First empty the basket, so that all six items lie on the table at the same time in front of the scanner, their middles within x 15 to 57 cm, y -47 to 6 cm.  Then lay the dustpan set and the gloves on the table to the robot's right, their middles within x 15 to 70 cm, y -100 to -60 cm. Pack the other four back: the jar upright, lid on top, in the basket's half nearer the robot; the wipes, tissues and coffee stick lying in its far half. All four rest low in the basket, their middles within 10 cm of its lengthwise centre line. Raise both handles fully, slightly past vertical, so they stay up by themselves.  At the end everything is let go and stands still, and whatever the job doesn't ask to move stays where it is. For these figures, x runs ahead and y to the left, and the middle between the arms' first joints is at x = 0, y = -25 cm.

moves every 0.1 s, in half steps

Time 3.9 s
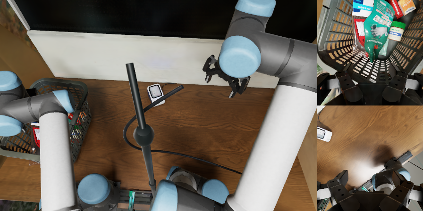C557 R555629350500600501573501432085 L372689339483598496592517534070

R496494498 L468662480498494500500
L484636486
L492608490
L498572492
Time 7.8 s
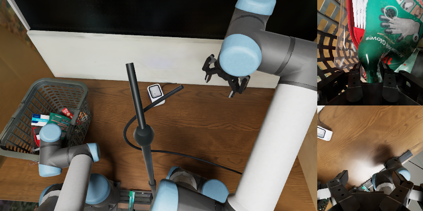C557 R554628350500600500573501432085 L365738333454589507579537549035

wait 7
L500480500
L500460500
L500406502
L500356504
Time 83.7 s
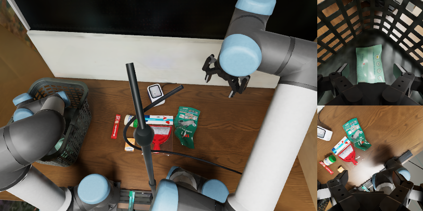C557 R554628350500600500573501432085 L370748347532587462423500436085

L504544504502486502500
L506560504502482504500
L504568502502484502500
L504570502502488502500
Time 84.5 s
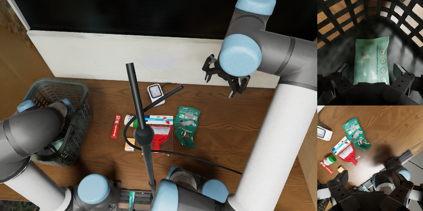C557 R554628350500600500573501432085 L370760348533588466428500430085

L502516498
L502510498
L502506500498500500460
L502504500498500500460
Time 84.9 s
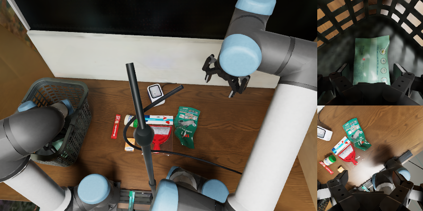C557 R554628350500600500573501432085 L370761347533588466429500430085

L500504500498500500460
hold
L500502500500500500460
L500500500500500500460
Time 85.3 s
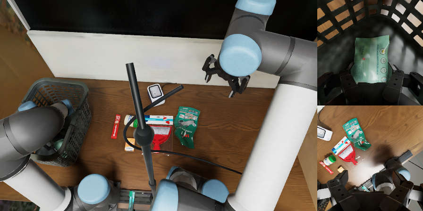C557 R554628350500600500573501432085 L371761347533588466429500430061

L500500500500500500460
L500500500500500500460
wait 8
L500480500
L500460500
L500406500
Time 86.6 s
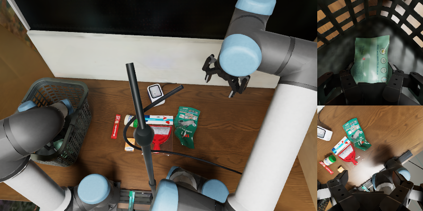C557 R554628350500600500573501432085 L371760347534588466429500430061

L500358502
L498310502
L498280502
L500260502
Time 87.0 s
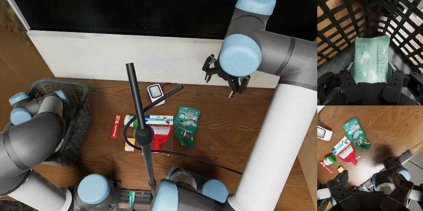C557 R554628350500600500573501432085 L371740347534588465429500430061

L500250500
L514246498
L528246498
L558268494502506502490
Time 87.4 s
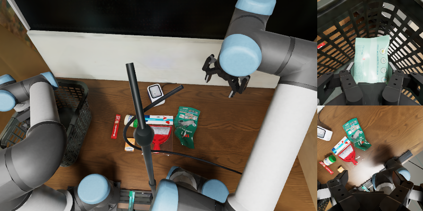C557 R554628350500600500573501432085 L372711347534588465429500430061

L586290491502514500490
L630326485502536500490
L666358481502556500490
L700400478502568500490
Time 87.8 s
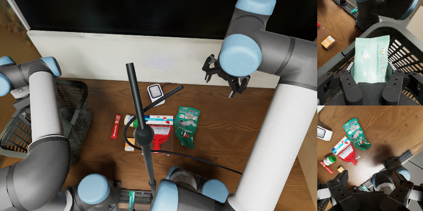C557 R554628350500600500573501432085 L385690347529588462421500439061

L720434474502576500490
L730478472502580500490
L734510470502584500490
L712552472500578500490
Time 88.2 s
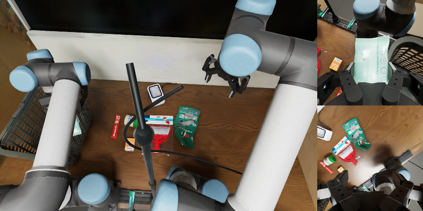C557 R554628350500600500573501432085 L413685344515588455405500467061

L690584473500570500490
L654632477500554500490
L624670481502540500490
L584704485502528500490
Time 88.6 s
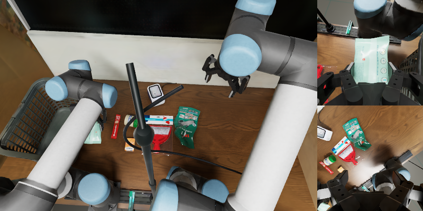C557 R554628350500600500573501432085 L433699342504588452400499492061

L554724490502520500490
L528736492500516500490
L514744494500514500490
L506742494500512500490
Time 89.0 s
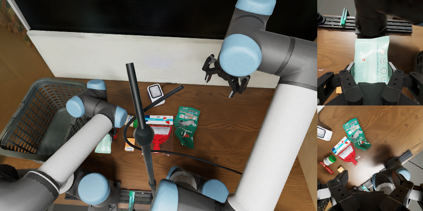C557 R554628350500600500573501432085 L438727342500588452400499499060

L500738494500512500490
L498710494500510500490
L498682494500508500490
L498640494502506500490
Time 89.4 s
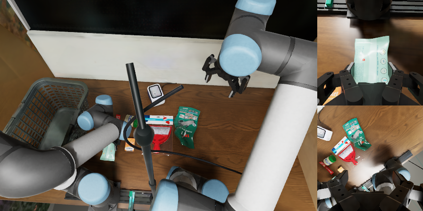C557 R554628350500600500573501432085 L438753341498588452400499503060

L498608496
L498580496
L500564498
L500542500
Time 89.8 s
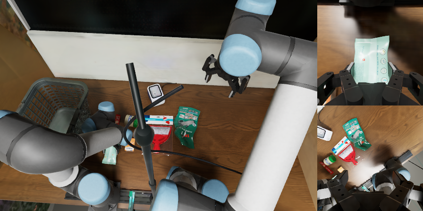C557 R554628350500600500573501432085 L438765341498588452400499504060

L500526500
L500514500500502500516
L500506500500502500516
L500502500500502498516
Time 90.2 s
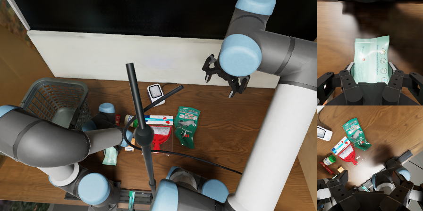C557 R554628350500600500573501432085 L438767341497588452400499504062

L500500500500502498516
L500500502500502498512
hold
hold
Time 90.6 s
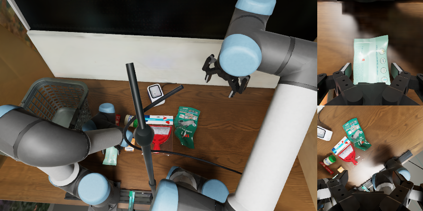C557 R554628350500600500573501432085 L438767341498588452400500505076

hold
hold
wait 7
L500480498
L500460496
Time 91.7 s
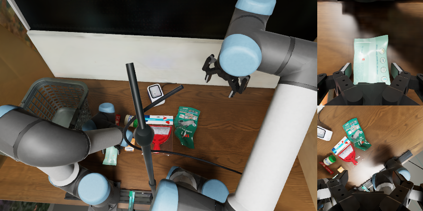C557 R554628350500600500573501432085 L438767341498588452400500505076

L502416496504472504500
L502376498508446508500
L516350502512412512500
L526336506516388514500
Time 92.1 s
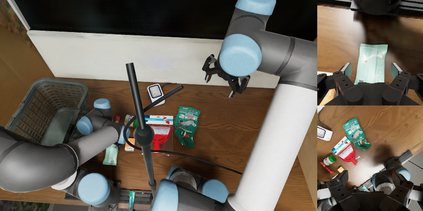C557 R554628350500600500573501432085 L438754341504589455401497486076

L550358512514386516500
L568384517512390514500
L592416523504386518494
L612440527496380520494
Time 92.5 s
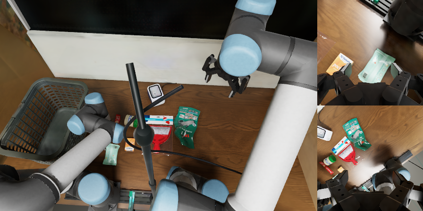C557 R554628350500600500573501432085 L446740343517592465419492441076

L642458535490366522494
L664470543484358524490
L638480535486386520500
L658488539484382520500
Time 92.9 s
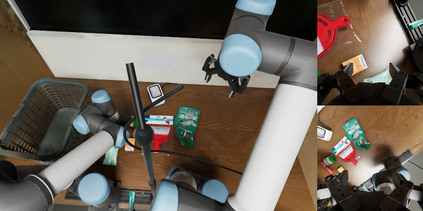C557 R554628350500600500573501432085 L461736347525593472459484410068

L630494531488408516500
L650496535486398518500
L618498527490422512500
L642498535488406516500
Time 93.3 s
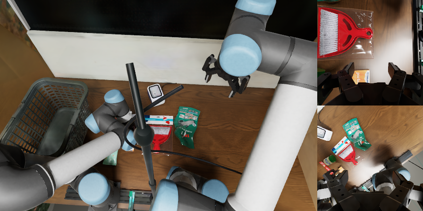C557 R554628350500600500573501432085 L478735351528593478499477403066

L612500527492426512500
L642500535488408516500
L664502541486390520500
L690502549484370522500
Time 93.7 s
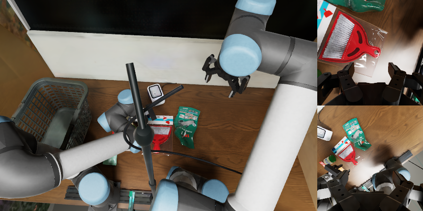C557 R554628350500600500573501432085 L494735356529594484537474411066

L692504548484358524500
L690508549482352526500
L664510541484362524500
L640512535486374522500
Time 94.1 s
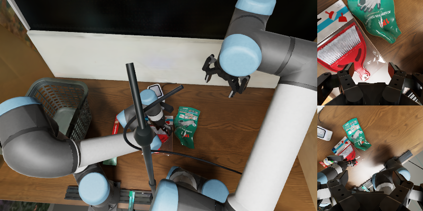C557 R554628350500600500573501432085 L513736361525596492579475444066

L632524531484384514500
L626536529484392506500
L596554523484396500500
L568568515484396496500
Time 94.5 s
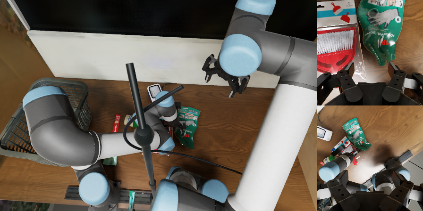C557 R554628350500600500573501432085 L528740364523597497597476489066

L540564510488412494500
L522556504490430496500
L510540500494454496500
L504526498496472498500
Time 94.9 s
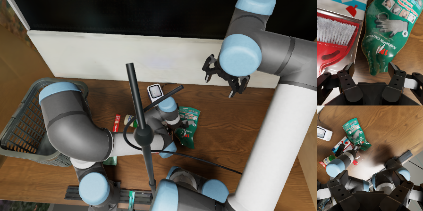C557 R554628350500600500573501432085 L532746366526597501594475521066

L500514498498486500500
L498508498500494500500
L498506498
L498504498
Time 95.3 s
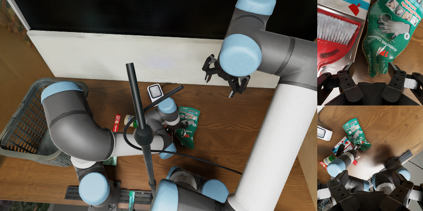C557 R554628350500600500573501432085 L532747366526597502593474525066

L498504498
hold
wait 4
L506514504498498500500
L510530506498494500500
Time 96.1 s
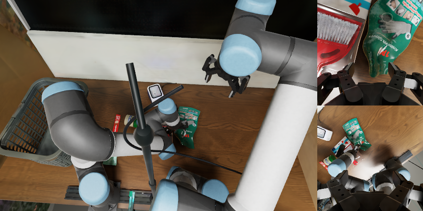C557 R554628350500600500573501432085 L532748365526597502594475525066

L516550508498492500500
L520564512500492500500
L522570510500492500500
L522574508
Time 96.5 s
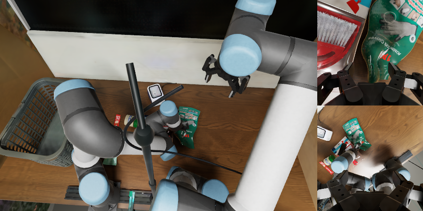C557 R554628350500600500573501432085 L534755366526597502593475528066

L518566506
L516558504
L510542502
L506526502
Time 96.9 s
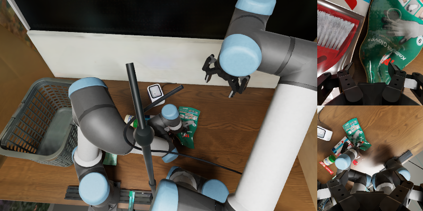C557 R554628350500600500573501432085 L536762367525597502592475529066

L504514500500500500460
L502506500500500500460
L502504500500500500460
hold
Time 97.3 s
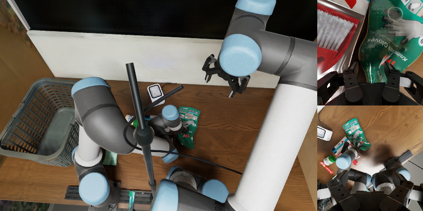C557 R554628350500600500573501432085 L536764367526597502592475529045

L500500500500500500460
L500500500500500500461
L500500500500500500462
L500500500500500500462
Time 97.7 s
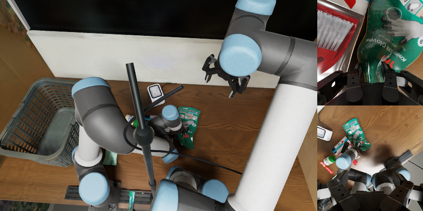C557 R554628350500600500573501432085 L536763367526597503592475529038

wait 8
L498482500
L498464500
L508436500500504500490
L520412500500508500490
L564404497500530502490
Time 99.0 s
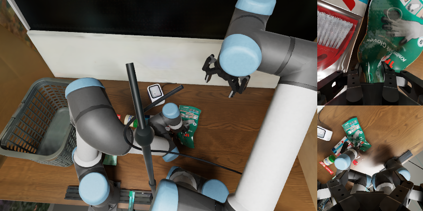C557 R554628350500600500573501432085 L537758367525597502593475527038

L604404495500550504490
L638422495500576506490
L660440497502598506490
L680460497504618508490
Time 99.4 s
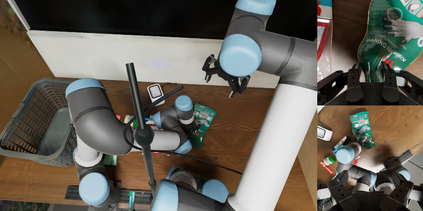C557 R554628350500600500573501432085 L551749366522597496598478501037

L696476498504632508490
L680488499504630508490
L660498499504622508490
L632508499502600506490
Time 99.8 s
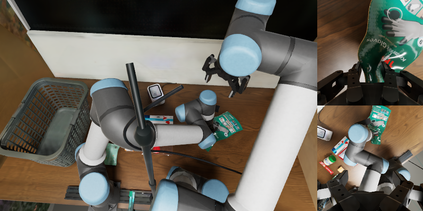C557 R554628350500600500573501432085 L572748366513598488585482451037

L610516499502582504490
L580540499502570504490
L558562500504564502490
L536570500502548502490
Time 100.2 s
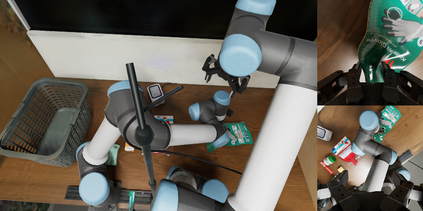C557 R554628350500600500573501432085 L582752366507599485566484426037

L522570502502534500490
L512560502502520500490
L508550502502510500490
L506534502
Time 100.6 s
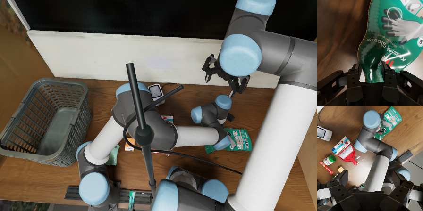C557 R554628350500600500573501432085 L584760366505599486557485419037

L504522500
L502512500500500498533
L502506500500500498533
L500504500500500500533
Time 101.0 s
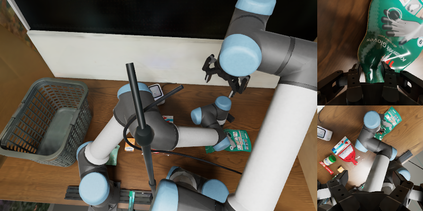C557 R554628350500600500573501432085 L585761366505599486557485419041

L498504500500500500533
L498504500500500500525
L498502500500500500511
hold
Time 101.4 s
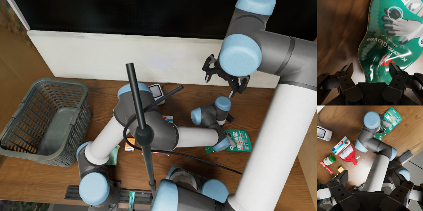C557 R554628350500600500573501432085 L584762366505599486557485419070

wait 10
L500480504
L500460506
L496424512
L494390516
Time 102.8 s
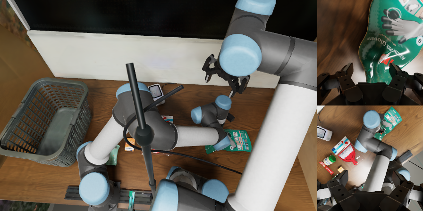C557 R554628350500600500573501432085 L584758367505599486557485419070

L470386516500494500500
L446390516500486502500
L394408509500476504500
L348424501500466508500
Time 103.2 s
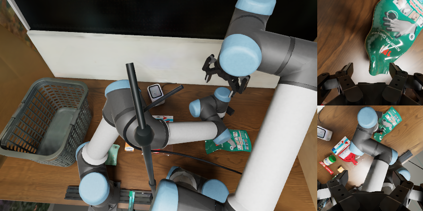C557 R554628350500600500573501432085 L578746368505599486561486422070

L310444483500456510490
L286458468500448512490
L274472452498440514490
L268482440498436514490
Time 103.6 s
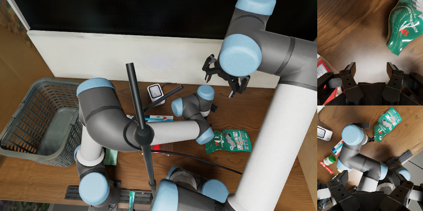C557 R554628350500600500573501432085 L554740365503599486576489436060

L265490430496432516500
L265496426496432516500
L281502428496434514500
L297508432496434514500
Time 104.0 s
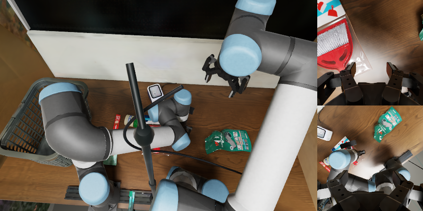C557 R554628350500600500573501432085 L527739357501599485591493459060

L330512441498444512500
L358514451498452510500
L382534457496458510500
L398552463496460508500
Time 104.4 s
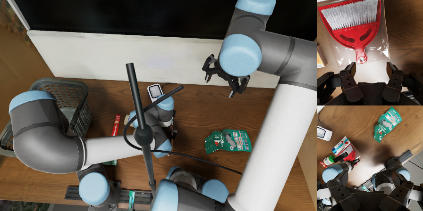C557 R554628350500600500573501432085 L508741350499599484598498480060

L426560473496466508500
L452562482496470506500
L472546490498478504500
L486530494498486502500
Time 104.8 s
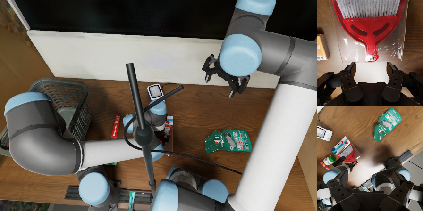C557 R554628350500600500573501432085 L501748348499599483600500492060

L492518496498492502500
L496510498
L498506498
L498504500
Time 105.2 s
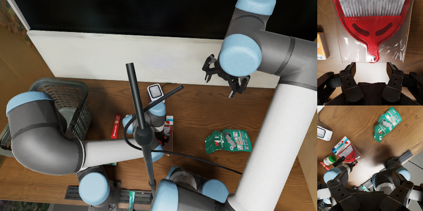C557 R554628350500600500573501432085 L501749348499598482600500494060

hold
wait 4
L502514500
L506530502
L508552504500498500500
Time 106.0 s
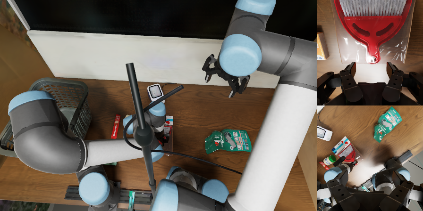C557 R554628350500600500573501432085 L501751348498598482600501495060

L510572506500496500500
L508578506
L506580504
L504570502
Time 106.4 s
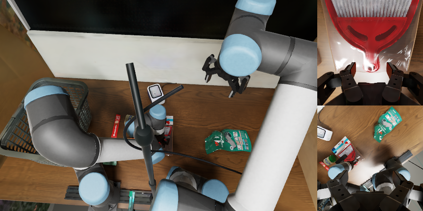C557 R554628350500600500573501432085 L502760349499598482600501496060

L502560500
L500542500
L500526500
L500514500500500500460
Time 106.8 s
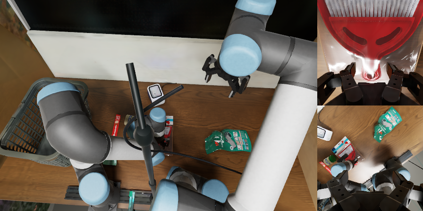C557 R554628350500600500573501432085 L502765349499598482600501497060

L500506500500500500460
L500502500500500498460
hold
L500500500500500500460
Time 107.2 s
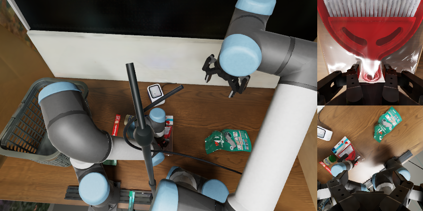C557 R554628350500600500573501432085 L502766349499598482600500497041

L500500500502500500460
L500500500502500500460
L500500500500500500460
hold
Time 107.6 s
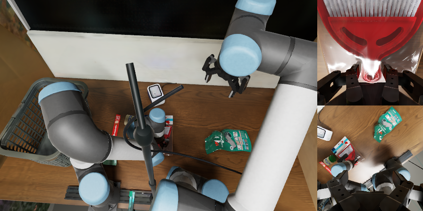C557 R554628350500600500573501432085 L502766349499598482600500497040

hold
L502500500500500500461
L502500500500500500465
L502498500500500500465
